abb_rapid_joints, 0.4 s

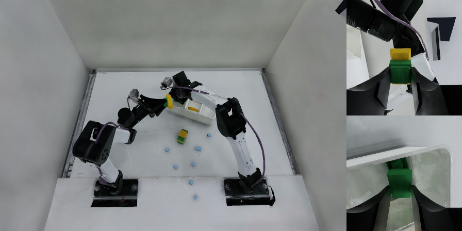R joints 33 135 112 -31 3 -31, 493 -10 51, 51 28 -81, 80 -50 33, 31. L joints -17 95 28 79 33 -96, 338 79 228, 63 -75 17, -11 14 98, 31. Camera -179 38 963, 52 0 -86, -1 -100 0
T_ROB_R: MoveAbsJ [33.3,135.5,112.0,-30.9,2.6,-30.7], vmax, fine, tool0;
T_ROB_R: g_MoveTo 30.8;
T_ROB_L: MoveAbsJ [-16.6,95.3,28.2,78.7,33.2,-96.2], vmax, fine, tool0;
T_ROB_L: g_MoveTo 31.2;

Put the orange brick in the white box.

T_ROB_R: MoveAbsJ [32.4,132.0,118.4,-41.2,-2.1,-26.4], vmax, fine, tool0;
T_ROB_R: g_MoveTo 44.3;
T_ROB_L: MoveAbsJ [-16.6,95.3,28.2,78.7,33.1,-96.2], vmax, fine, tool0;
T_ROB_L: g_MoveTo 0.0;
